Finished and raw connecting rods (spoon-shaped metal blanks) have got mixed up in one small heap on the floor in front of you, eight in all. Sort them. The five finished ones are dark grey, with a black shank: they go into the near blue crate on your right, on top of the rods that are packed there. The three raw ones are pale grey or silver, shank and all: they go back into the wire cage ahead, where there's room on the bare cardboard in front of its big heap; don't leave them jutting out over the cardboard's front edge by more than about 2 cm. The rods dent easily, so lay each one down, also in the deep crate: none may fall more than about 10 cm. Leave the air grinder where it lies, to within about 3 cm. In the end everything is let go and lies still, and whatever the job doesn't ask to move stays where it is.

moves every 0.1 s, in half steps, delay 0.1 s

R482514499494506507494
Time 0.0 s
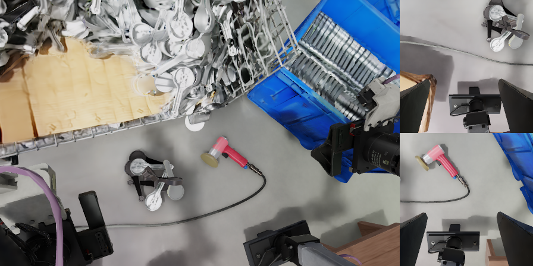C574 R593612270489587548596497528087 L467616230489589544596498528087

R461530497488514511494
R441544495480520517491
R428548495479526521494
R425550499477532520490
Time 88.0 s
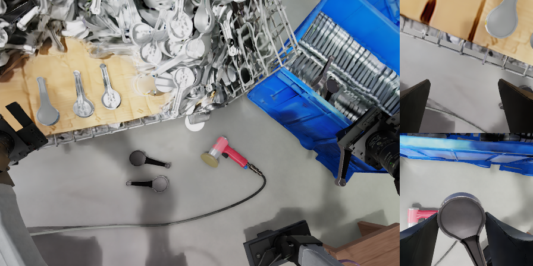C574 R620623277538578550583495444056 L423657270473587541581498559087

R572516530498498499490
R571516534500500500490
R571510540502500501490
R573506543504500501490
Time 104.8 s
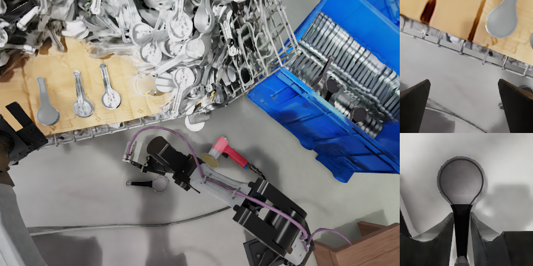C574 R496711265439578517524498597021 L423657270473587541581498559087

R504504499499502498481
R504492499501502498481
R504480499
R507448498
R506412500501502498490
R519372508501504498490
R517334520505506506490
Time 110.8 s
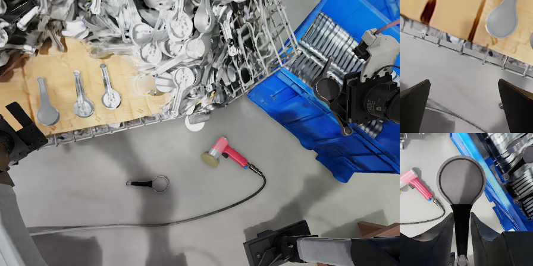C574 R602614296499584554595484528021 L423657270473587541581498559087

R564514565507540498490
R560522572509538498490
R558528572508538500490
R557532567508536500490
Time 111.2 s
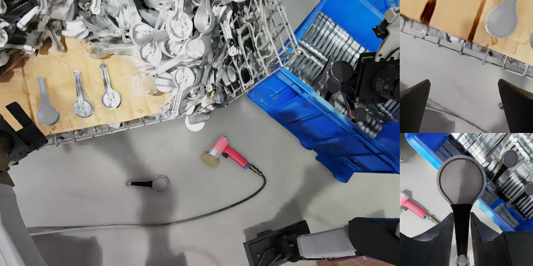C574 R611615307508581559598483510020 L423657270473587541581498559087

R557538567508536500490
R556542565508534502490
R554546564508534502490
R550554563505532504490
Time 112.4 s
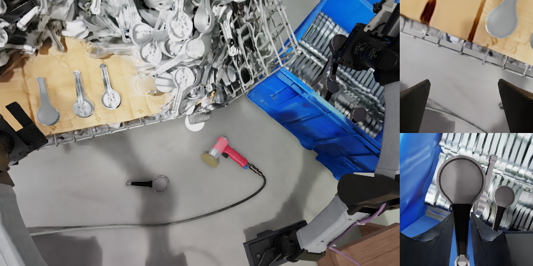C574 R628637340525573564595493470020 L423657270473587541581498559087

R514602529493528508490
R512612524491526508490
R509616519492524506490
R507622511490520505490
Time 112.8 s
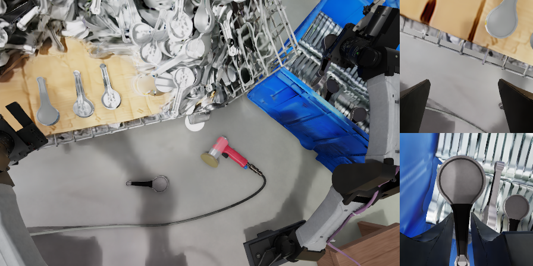C574 R630648347528573563592498461020 L423657270473587541581498559087

R508628502488518505490
R507604496487514502490
R505586489487512500490
R506568487490510499490
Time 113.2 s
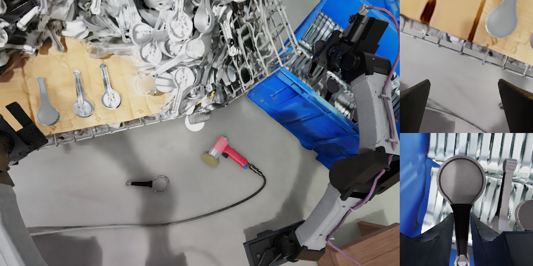C574 R630661349529574561590500456020 L423657270473587541581498559087

R506554487492508498490
R505546485490508497490
R504538487490508497522
R506532487492508498522
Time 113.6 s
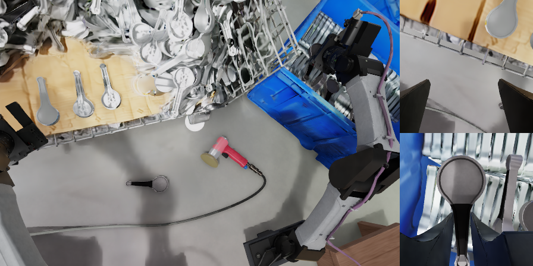C574 R630664349529574560590500456022 L423657270473587541581498559087

R506518487492508498518
R506504487492508498500
R499470483497504497500
R494430484504502495500
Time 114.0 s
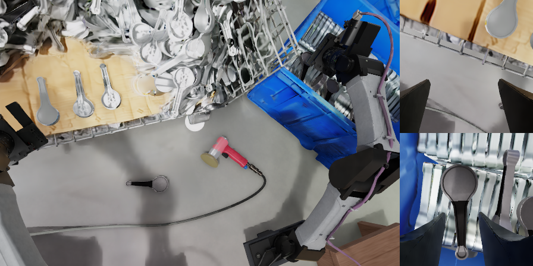C574 R631665348530576558589499455041 L423657270473587541581498559087

R484408470511500493500
R472382460519498491500
R472394467517498491500
R477434479511498493500
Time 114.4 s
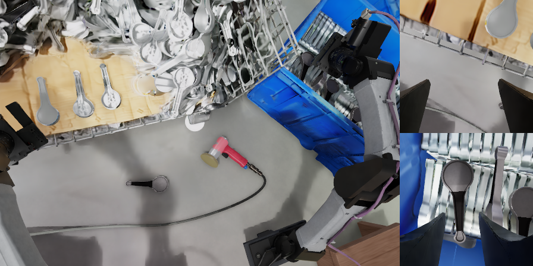C574 R630655344532573561589499454041 L423657270473587541581498559087

R487484488
R491516487492500498500
R491514489492500498500
R493512489495500496500
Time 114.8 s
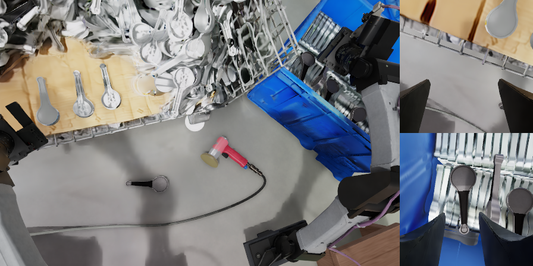C574 R628648343532569564589501455041 L423657270473587541581498559087

R492510491
R493508494
R498492499
R500490500
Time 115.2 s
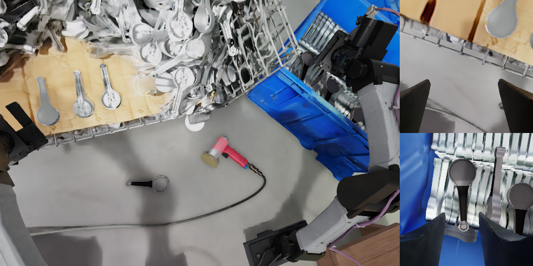C574 R627650342533571562589498455041 L423657270473587541581498559087

R500490500
R500492500
R500492500
R500492500
R500492500
R500494500
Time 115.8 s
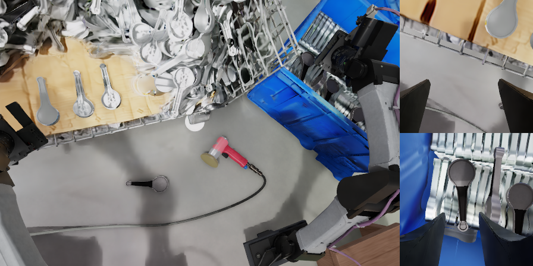C574 R627650342533571562589498455041 L423657270473587541581498559087

hold
hold
hold
hold
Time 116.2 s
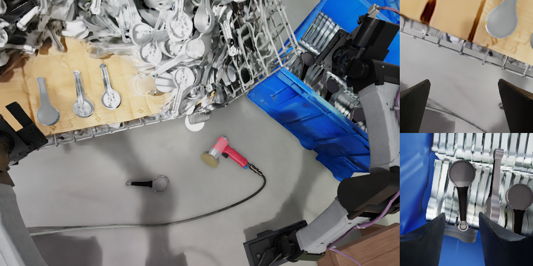C574 R627649342533570563589498455041 L423657270473587541581498559087

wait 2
R497488495499498502500
R496476493
R487446473494492500500
R479414460494486500500
R464382445494476498506
R452368431496466499506
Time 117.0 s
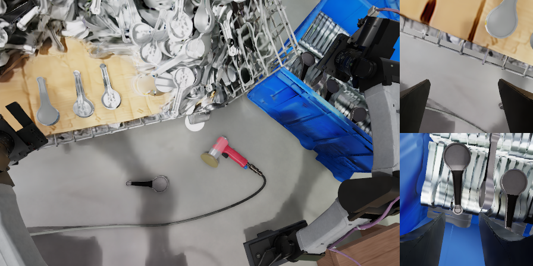C574 R626646335531577556591494458042 L423657270473587541581498559087

R445380425496460499506
R447402426494458500500
R452428431494458500500
R455444441496460501500
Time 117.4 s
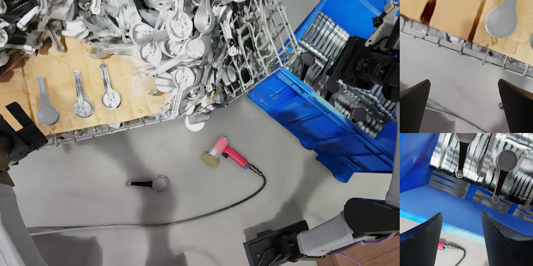C574 R618628320522580556596491475049 L423657270473587541581498559087

R455452441495460503500
R452458438495460503500
R450464437496458501500
R444470437496456499500
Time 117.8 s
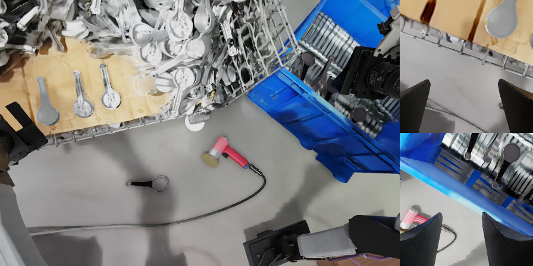C574 R612619309512581558599490493049 L423657270473587541581498559087

R437478437496454499500
R432488442497452495500
R427496445496454493500
R421504451495456490500
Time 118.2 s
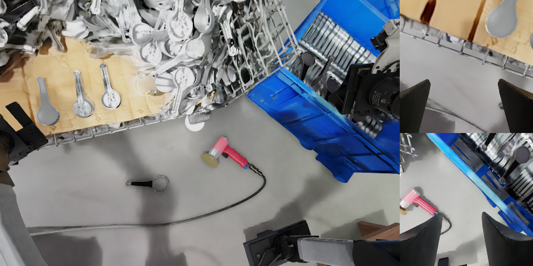C574 R603613298501580560598487515049 L423657270473587541581498559087

R419508457495458488500
R419520463492462485500
R422526466493466483500
R426528469493470481500
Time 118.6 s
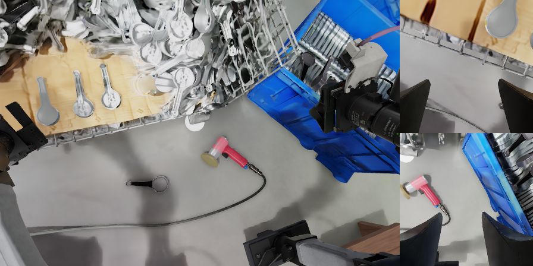C574 R588613290492580559591481538049 L423657270473587541581498559087

R430532475493474481500
R431534479493478481500
R432538484493480481500
R433544486493482481500
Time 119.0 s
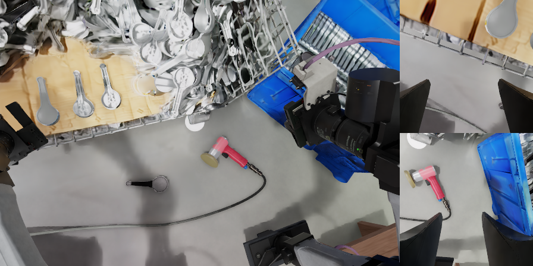C574 R574617284489583555580475554049 L423657270473587541581498559087

R434552489491482483500
R436558491487484481500
R435566495484486483500
R432576496482486482500
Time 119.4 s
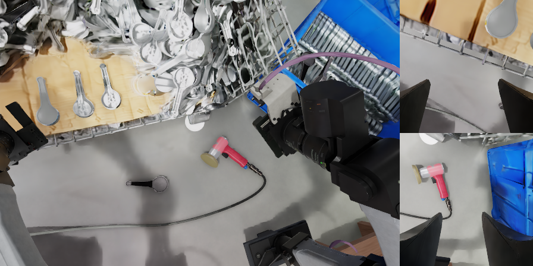C574 R562621280488584552570470564049 L423657270473587541581498559087

R433580494482488482500
R433580493484488485500
R433582493484490485500
R434582491481490486500
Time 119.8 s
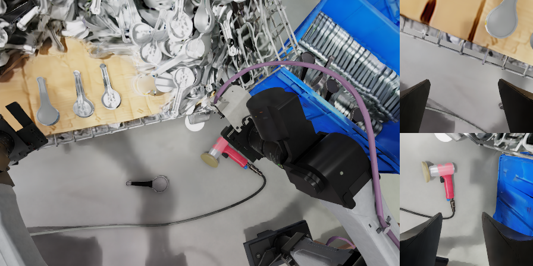C574 R551630278489588546560469574049 L423657270473587541581498559087

R434584489481490486500
R435584487483490489500
R435582487483490489500
R438586484481490488500
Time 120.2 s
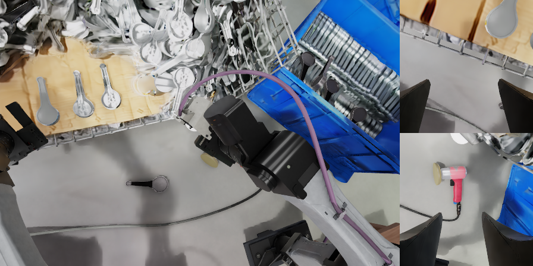C574 R540640275490591540551471581049 L423657270473587541581498559087

R435590481480490490500
R433586480481490492500
R432582476483488495500
R433584474481488494500
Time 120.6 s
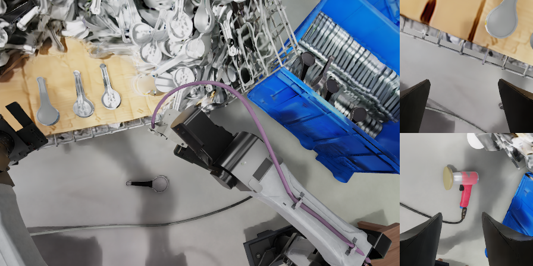C574 R531651272492594533543473586049 L423657270473587541581498559087

R435584472481488494500
R434584470482486497500
R432580469484486499500
R435578466484484497500
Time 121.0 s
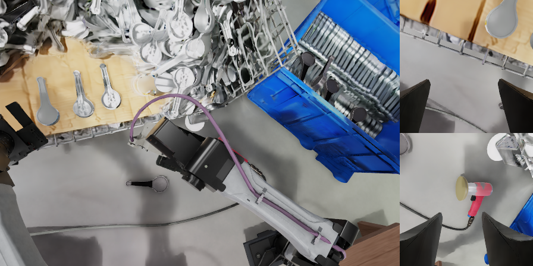C574 R522661267492596527535478591049 L423657270473587541581498559087

R438584463482484497500
R436586462482482497500
R436582462482482497500
R436580462484480499500
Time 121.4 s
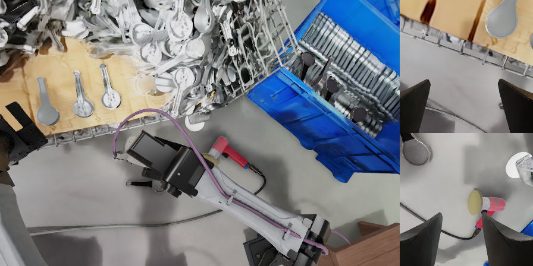C574 R514672261491598520526483595049 L423657270473587541581498559087

R436582462485480500500
R439580459485480500500
R441582459484482499500
R445578461484482499500
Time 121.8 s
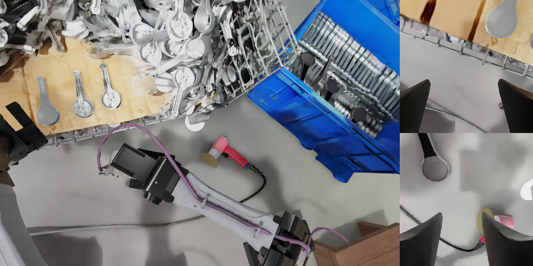C574 R505682255489598514516487598049 L423657270473587541581498559087

R452570467485484500500
R459562471487486500500
R469550478490490499500
R474546482490492499500
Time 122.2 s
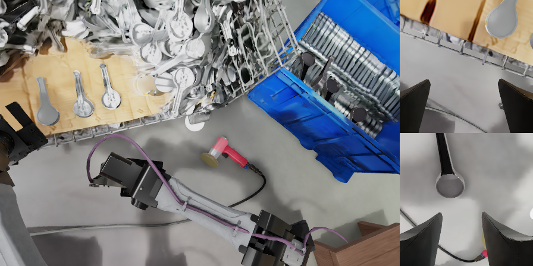C574 R499689250488599509509492599049 L423657270473587541581498559087

R475544484490494499500
R475544484492494500500
R477544485492494500500
R480542484492494498500
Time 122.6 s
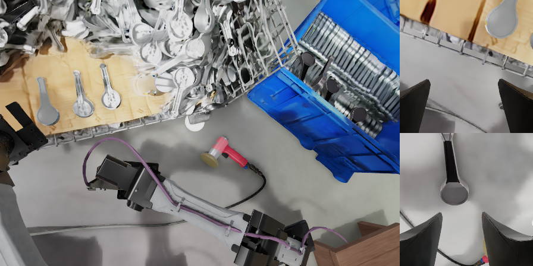C574 R496692248487599508506493600049 L423657270473587541581498559087

R481542486490494497500
R481542486490494497500
R486540485490496497500
R489536486492496498500
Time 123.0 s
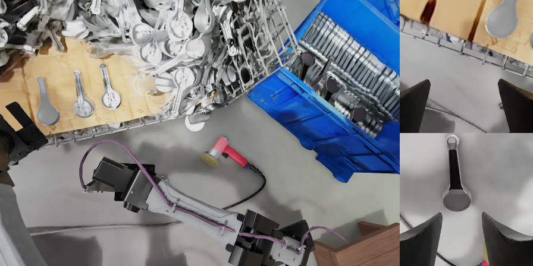C574 R494694247487599506504494600049 L423657270473587541581498559087

R493532489492498498500
R492530491492498498500
R494530492493498496500
R494530492493498496500
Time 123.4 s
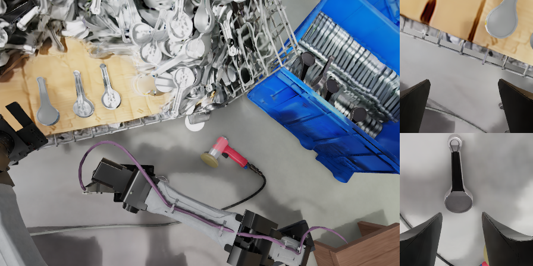C574 R493695247486599506503495600049 L423657270473587541581498559087

R500526492495500496500
R502516492
R501504496
R501502496
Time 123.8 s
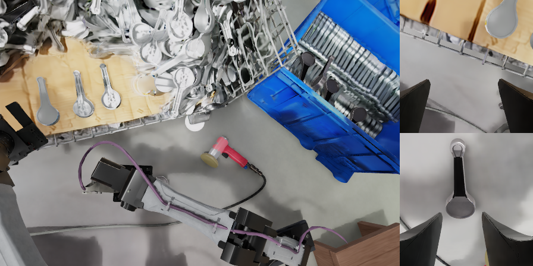C574 R493698246487599503503497600049 L423657270473587541581498559087

hold
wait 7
R501524498
R501546496
R506574493
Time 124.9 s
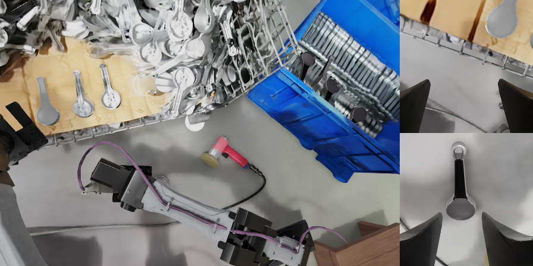C574 R492699246486599504502496600049 L423657270473587541581498559087

R513592491498500493500
R514572494498500493500
R512550495
R506530500
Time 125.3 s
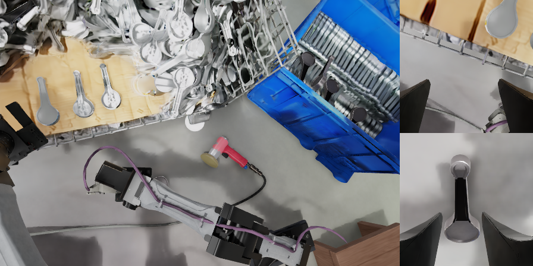C574 R493711245488599503502497600049 L423657270473587541581498559087

R502518501
R506514500
R509510498
R507508498
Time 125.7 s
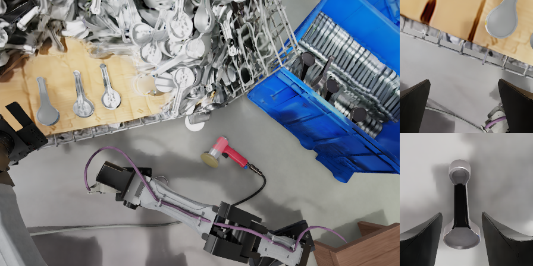C574 R492713245487599503502497600049 L423657270473587541581498559087

R506508500
R506508500498502499478
R504506499498500499478
R504504499498500499461
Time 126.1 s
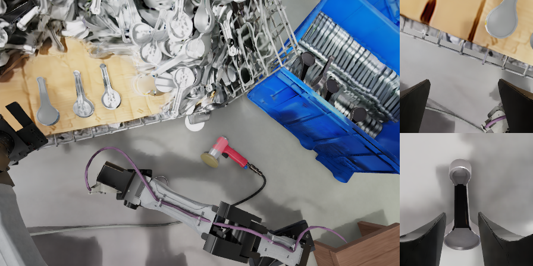C574 R493714245487599503502497600034 L423657270473587541581498559087

R502502501500500500473
R502502501500500500481
R502502501500500500481
R502484501500500500481
R502466501
R513430504501504498490
R520394510502508501490
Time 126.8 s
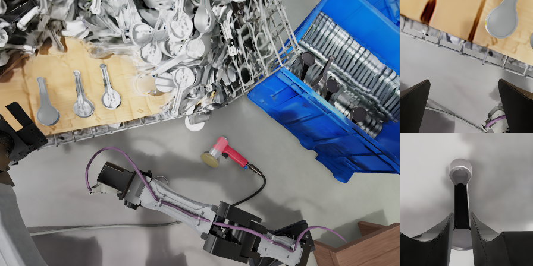C574 R494714245489599502502498600020 L423657270473587541581498559087

R541362525507516504490
R551336540514522510490
R535364542513520512490
R552378549514524508490
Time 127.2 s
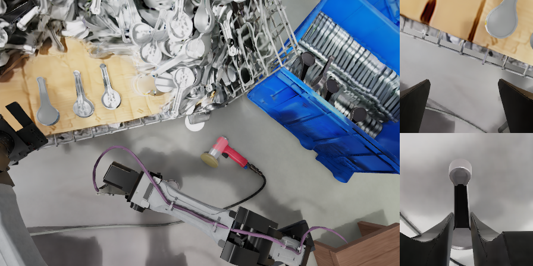C574 R502701244493600501507499600020 L423657270473587541581498559087

R580392547514526502490
R605386548515528500490
R608372557520532504490
R608368559521532506490
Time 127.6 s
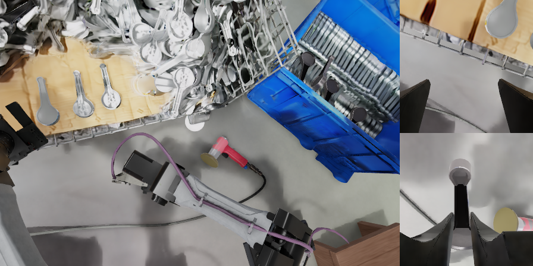C574 R516689249495600504519497598020 L423657270473587541581498559087

R612372557522530504490
R616378553520530502490
R616382551521530500490
R614382551523528501490
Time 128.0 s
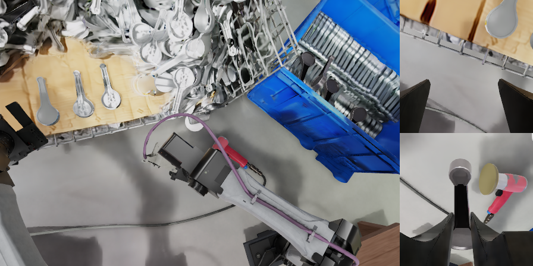C574 R534673256497599511535491593020 L423657270473587541581498559087

R615382549523528501490
R617380548525528501490
R619380550525526499490
R614378553527524502490
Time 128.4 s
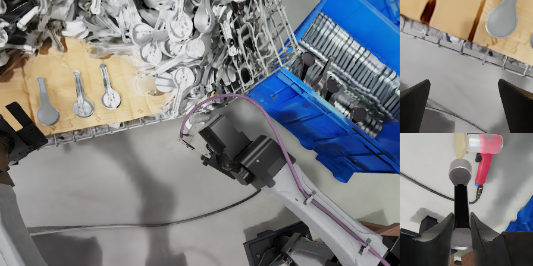C574 R549660262500599515548487587020 L423657270473587541581498559087

R610376558529522502490
R586394549529516502490
R562412537525508501490
R538436520519502499490
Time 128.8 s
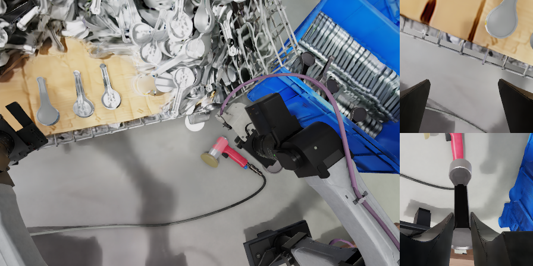C574 R568647270504598521562481576020 L423657270473587541581498559087

R521448513516500501490
R518452510516500501490
R518454510516500501490
R516454509516500501490
R516452509516500501490
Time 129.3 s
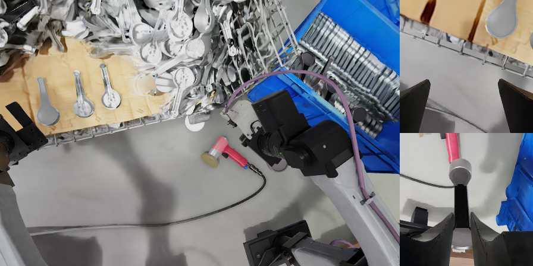C574 R569645270505597522561480576020 L423657270473587541581498559087

R514458508514500502490
R508474507508500500490
R506492502
hold
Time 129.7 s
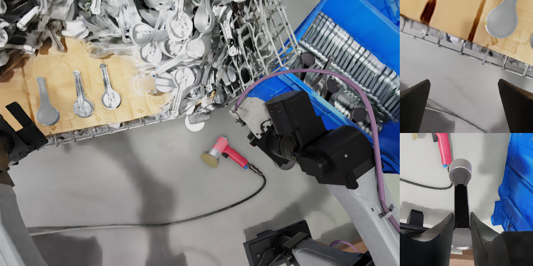C574 R571639271504596529562475574020 L423657270473587541581498559087

R500504500
R498504499
R498504499
R498504501
R498504501
R498504501
R498504501
R498504501
R498504501
R510494503500504500490
R521484506502510501490
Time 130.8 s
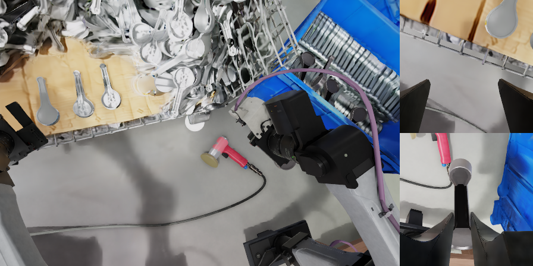C574 R571639271504596529562475575020 L423657270473587541581498559087

R546470514506520502490
R564464517508530502490
R574462518508534502490
R578466519510534503490
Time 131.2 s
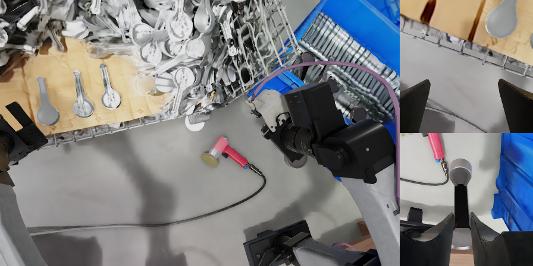C574 R579635274507595529569474567020 L423657270473587541581498559087

R579472522511534503490
R580476520510534501490
R580476520510532501490
R580476520510530501490
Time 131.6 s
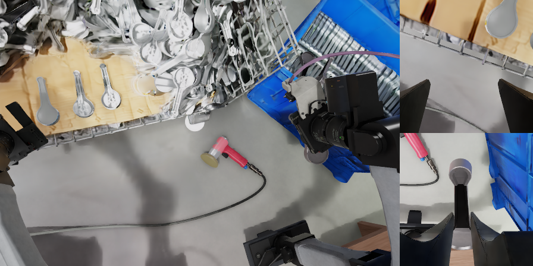C574 R593631278512594532581472552020 L423657270473587541581498559087

R582482520508528500490
R581486522506526500490
R580490524504524499490
R580490526504522499490
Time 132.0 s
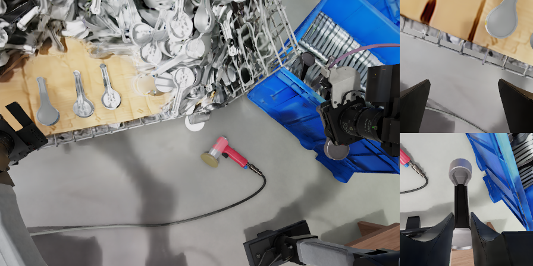C574 R605628282516593534588471537020 L423657270473587541581498559087

R578490525506520500490
R578490525506520500490
R577492527506518502490
R576494531508516502490
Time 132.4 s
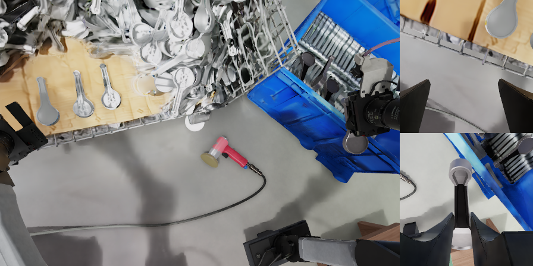C574 R622625287523591535593469521020 L423657270473587541581498559087

R574496533509516505490
R571494534509514505490
R573494536513512504490
R573496536514512502490
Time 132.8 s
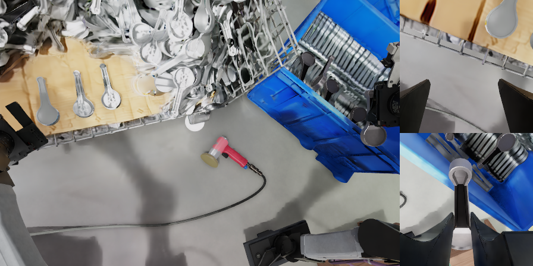C574 R636624292527589536594468508020 L423657270473587541581498559087

R573496536514510502490
R573498541516510501490
R575504543519510499490
R573506543519508499490
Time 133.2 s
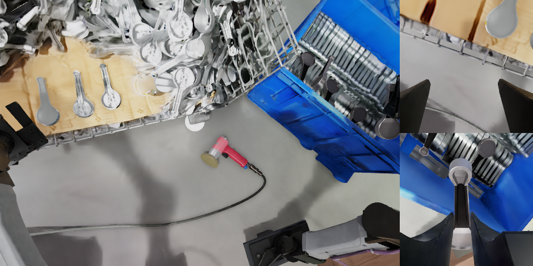C574 R650623298531586539594467497020 L423657270473587541581498559087

R565524540515510505490
R558540542516512511490
R551550540514512515490
R533566535510514522490
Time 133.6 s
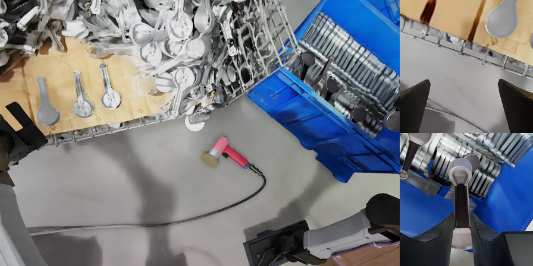C574 R663627304534583544594468487020 L423657270473587541581498559087

R516582530504516528490
R505596526501516532490
R499606525499514531490
R494608519499514531490
